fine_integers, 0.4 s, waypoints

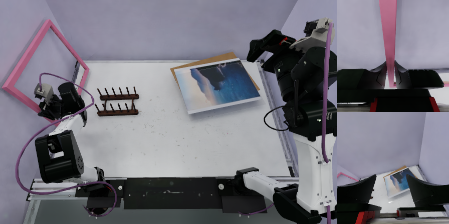R 291 -278 541, 100 -5 2, -4 -95 -30, 93. L 277 547 207, 3 100 -7, 100 -4 -8, 20. Camera -161 11 946, 51 0 -86, -1 -100 0
29123,-27765,54143,-20451,3740,-21039,9280,27739,54740,20728,-13181,-11853,-11429,1982

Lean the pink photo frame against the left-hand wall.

29125,-27766,54155,-20445,3742,-21044,9280,28244,55738,18038,-12769,-12568,-12034,0
